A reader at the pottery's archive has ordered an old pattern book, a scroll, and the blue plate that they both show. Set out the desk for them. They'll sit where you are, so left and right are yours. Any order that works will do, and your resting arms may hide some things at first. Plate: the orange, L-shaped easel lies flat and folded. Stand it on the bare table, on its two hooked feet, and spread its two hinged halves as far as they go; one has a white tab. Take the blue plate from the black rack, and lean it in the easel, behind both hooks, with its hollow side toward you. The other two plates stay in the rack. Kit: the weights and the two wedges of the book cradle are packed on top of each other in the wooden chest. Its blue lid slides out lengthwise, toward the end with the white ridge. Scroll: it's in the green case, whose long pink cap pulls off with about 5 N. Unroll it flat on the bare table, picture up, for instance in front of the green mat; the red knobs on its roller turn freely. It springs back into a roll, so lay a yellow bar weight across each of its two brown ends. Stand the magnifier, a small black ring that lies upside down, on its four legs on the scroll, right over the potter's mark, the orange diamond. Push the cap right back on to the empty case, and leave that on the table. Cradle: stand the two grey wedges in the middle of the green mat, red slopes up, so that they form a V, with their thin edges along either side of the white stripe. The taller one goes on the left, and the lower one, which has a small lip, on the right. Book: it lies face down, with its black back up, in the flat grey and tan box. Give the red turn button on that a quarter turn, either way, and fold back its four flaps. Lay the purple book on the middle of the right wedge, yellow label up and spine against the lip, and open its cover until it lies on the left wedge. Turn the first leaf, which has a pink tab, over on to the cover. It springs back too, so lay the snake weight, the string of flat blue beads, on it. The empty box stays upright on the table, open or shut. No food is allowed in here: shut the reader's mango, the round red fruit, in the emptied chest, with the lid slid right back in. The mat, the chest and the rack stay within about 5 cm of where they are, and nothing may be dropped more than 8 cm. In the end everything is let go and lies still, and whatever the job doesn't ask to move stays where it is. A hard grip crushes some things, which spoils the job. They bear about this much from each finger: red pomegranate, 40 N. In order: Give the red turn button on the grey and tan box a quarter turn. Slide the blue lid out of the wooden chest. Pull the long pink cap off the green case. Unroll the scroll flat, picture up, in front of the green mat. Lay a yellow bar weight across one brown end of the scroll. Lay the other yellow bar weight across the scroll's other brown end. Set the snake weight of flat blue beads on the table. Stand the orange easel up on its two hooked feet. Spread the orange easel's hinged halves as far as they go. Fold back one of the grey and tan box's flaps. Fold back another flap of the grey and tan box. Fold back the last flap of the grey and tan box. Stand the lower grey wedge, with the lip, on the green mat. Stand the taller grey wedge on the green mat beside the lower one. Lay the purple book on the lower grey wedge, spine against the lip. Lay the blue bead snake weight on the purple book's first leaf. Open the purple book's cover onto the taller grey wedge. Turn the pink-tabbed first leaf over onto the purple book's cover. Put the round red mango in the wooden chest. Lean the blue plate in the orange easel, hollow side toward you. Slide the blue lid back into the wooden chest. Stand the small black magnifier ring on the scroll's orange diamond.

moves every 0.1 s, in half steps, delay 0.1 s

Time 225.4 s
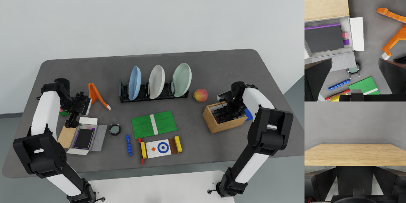C556 R595708355500600499404500473070 L417685350518597514523482596085

R500450498 L597448483539546454500
R500446496 L613468480541546454500
R500446494 L617474482543544454500
R500442494 L619474482545544452500
R498434494 L617474482545544452500
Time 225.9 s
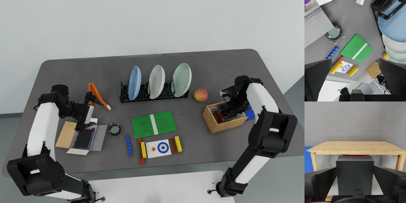C556 R595697356500600499404500473070 L442675345560575528538442572085

R484428491498500506490 L617472482545544452500
R471422488495502514490 L615470480545542454500
R429438480492504536490 L609470482542540456500
R391456474487504553490 L601472483540538458500
R371466471485506563490 L587476485534532464500
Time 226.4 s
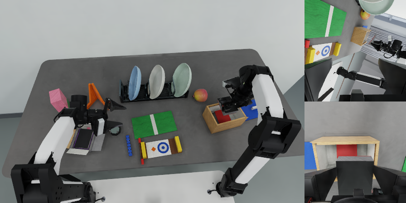C556 R587681354486599498405486474070 L470670340591537520529411535085

R369464473485506563490 L575476488530528468500
R371466469487508563490 L563480491526522471500
R374468463487508563490 L556482493521520475500
R376466461487508563490 L548482493519516479500
R376466463488508565490 L544484492517514481500
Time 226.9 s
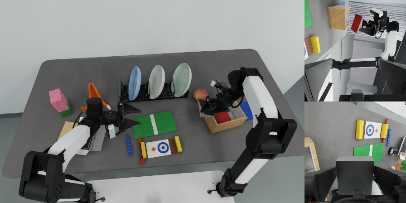C556 R557675347440579488423439482070 L488667337599511504511401510085

R378468463490508566490 L536488496515512485500
R380466465493508564490 L530488498513510487500
R386466468493506560490 L516492499506504492500
R393466472493506558490 L504496500
R421470482496506546490
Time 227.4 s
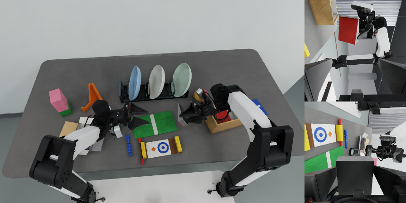C556 R531670337412545486456411493070 L495665335600501495501400500085

R446472493498504534490
R458478496499502526490 L500502504
R458480492499502524490 L500502504
R462478494499502522490 L500502504
R464476496501502522490 L500500504
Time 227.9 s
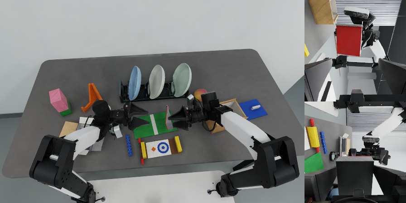C556 R515668332403518487482402499070 L495664335600501494501400500085

R468478496501502520490
R468478494501502520490
R468478496503504518490
R470480498503506518490
R482482501503506512490
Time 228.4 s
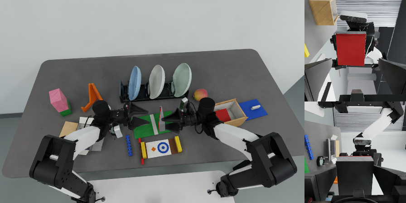C556 R507666330401504487496400502070 L495664336600501495501400501085

R494484504504504506490
R500488506
R500492504
R500492504
R500492504
R502494504
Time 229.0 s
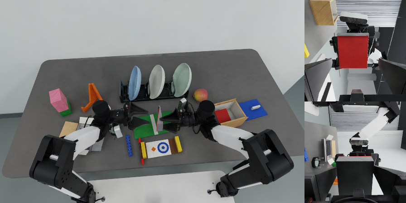C556 R506665329401501488499400503070 L495664336600501496501400501085

R502496502
hold
hold
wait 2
L508502500
L518502501
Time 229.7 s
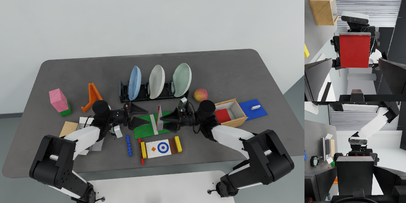C556 R506664330401500489500400501070 L495664336600501496501400501085

L528502504500500498500
L534498504
L534496504
L532496502
L530498502
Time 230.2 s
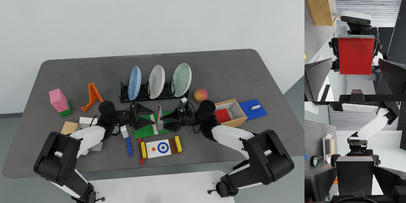C556 R506664330401500489500400501070 L502665336600500495500400501085

L530498502
L524498501
L520498501
L512498503
L506500502
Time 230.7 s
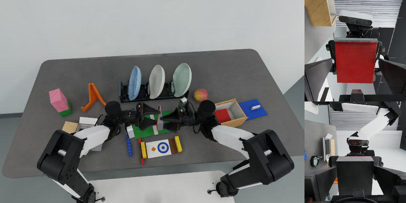C556 R506664330401500489500400501070 L507665335600500496500400501085

hold
hold
hold
L502498502502500498470
L500498502502500498470
L500498500502500498483
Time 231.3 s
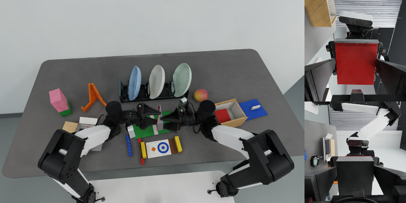C556 R506664330401500489500400501070 L508665336600500496500400501071

L500498500500500500486
L500498500502500500486
L500500500500500500487
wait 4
R498498500500500500517
R498498500500500500517
R500500500500500500512
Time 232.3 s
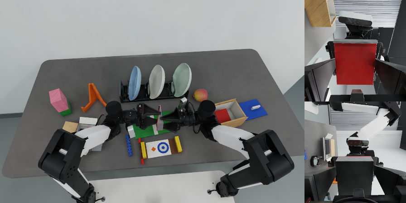C556 R506664330401500489500400501074 L508665336600500496500400501070

hold
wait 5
R512502501 L496500500
R524502501 L492500502
R544502504500498498500 L486500501
R558500503500498496500 L480500499
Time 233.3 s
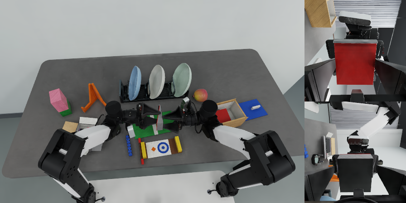C556 R509664331400500491500400501085 L507665336600500496500400501070

R548500503500496492500 L480502497
R532502502503494490500 L480504497
R524506501501496488500 L482510499494496504490
R524508499501496488500 L486516503490492507490
R524506499503496488500 L497536514473476521490
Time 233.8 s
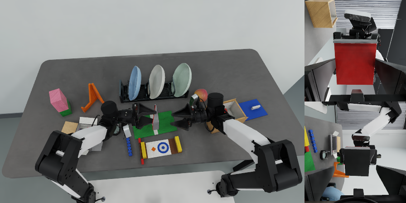C556 R519664333401508490492400500085 L503665336600501498501400502070

R524506497503496488500 L507554526458462530490
R524506497503496488500 L510566529450456535490
R524506499503498488500 L508568530448454537490
R532508504503498484500 L508562530448454535490
R538506508505498480500 L506562528448454535490
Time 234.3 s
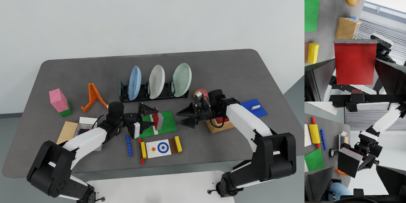C556 R525666335402519489481402498085 L505677342593528523518409537070

R563512515506496464500 L507564526448454535490
R585514521509494452500 L505564526448454535490
R603520524507492444500 L505564524446454535490
R607522524507490440500 L505562524446454535490
R607528526507492440500 L505562520448454535490
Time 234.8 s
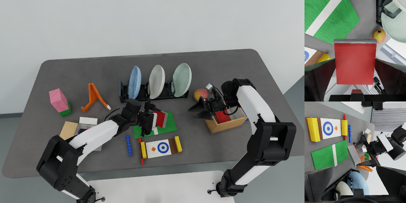C556 R543669343415552490449414489085 L507690349568564535519438576070

R605532528505492440500 L505562518448454535490
R602542532505494440500 L507562516448454533490
R602548534505494438500 L509560515448454533490
R600550539507494438500 L509558511446454535490
R600550543509496440500 L510558509446454535490
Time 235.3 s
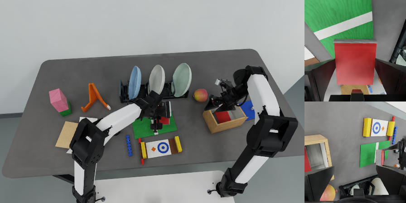C556 R568678352451587492416450480085 L511704355535591523499476597070

R592546539509496446500 L504550500454462530490
R584540537509496450500 L498540494463470524490
R566532532506498458500 L496520492479484513490
R557526527506498466500 L495508490490494505490
R541520518503500476500 L498502494
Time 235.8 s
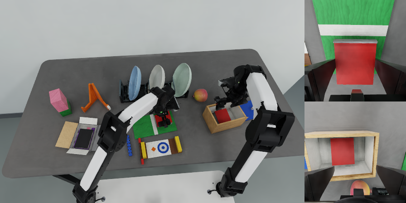C556 R588687360489599497404489475085 L512712357514599504477499597070

R531516514503500482500
R516510507501500490500 L500504496
R506504502 L500504496
L502504496
L502502498
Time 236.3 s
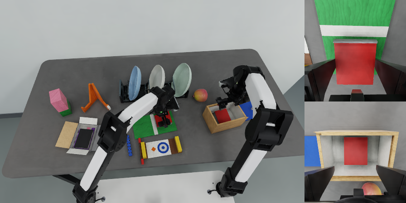C556 R593690363500600499404500473085 L512712357513599503476500597070

hold
hold
hold
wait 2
R500510500 L500502500
R500518500 L500504502
